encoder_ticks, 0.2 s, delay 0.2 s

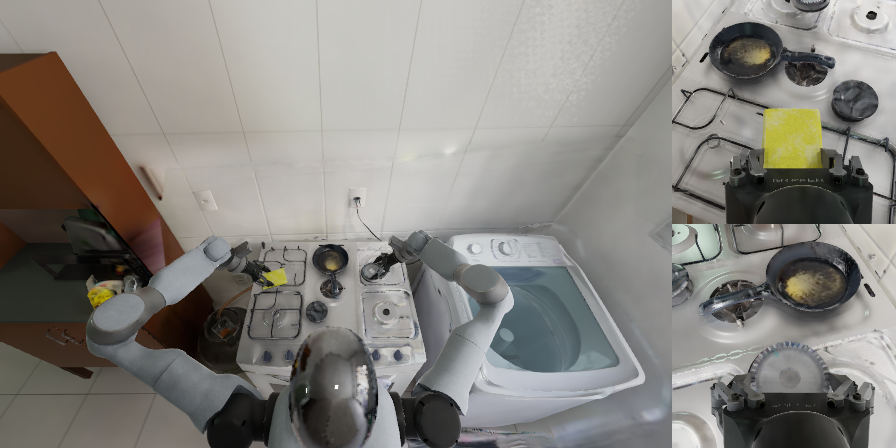R joints -139 -55 74 67 74 -9 -52, 614 -170 72, 14 55 -82, 97 -26 -1, 90. L joints 110 34 -55 -89 -70 18 53, 519 262 154, 19 -50 -85, -94 -34 -1, 65. Camera -117 -5 1136, 70 0 -72, 0 -100 0
463,1423,2888,2805,2893,1943,1462,90,3298,2431,1417,1034,1256,2253,2654,65

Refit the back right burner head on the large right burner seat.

346,1343,2910,2524,2905,2007,1353,75,3298,2431,1417,1034,1256,2253,2654,61
